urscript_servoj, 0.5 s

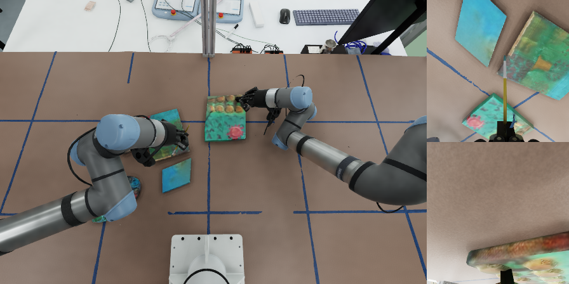R joints 45 -37 24 12 110 199, 692 -144 33, 39 64 -66, -86 51 0, 0. L joints -31 -120 -104 -116 -97 -209, 460 85 170, 33 -34 -88, 72 69 0, 4. Camera 194 -4 829, 34 -2 -94, -1 -100 2
servoj([0.7781, -0.6544, 0.4251, 0.2154, 1.9268, 3.4802]) # right
rq_move(255) # right
servoj([-0.5337, -2.0863, -1.8154, -2.0234, -1.6985, -3.6497]) # left
rq_move(242) # left

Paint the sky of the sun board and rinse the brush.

servoj([0.7741, -0.6543, 0.4242, 0.2088, 1.9294, 3.4798]) # right
rq_move(254) # right
servoj([-0.5508, -2.4119, -1.4220, -2.0845, -1.6824, -3.7001]) # left
rq_move(255) # left
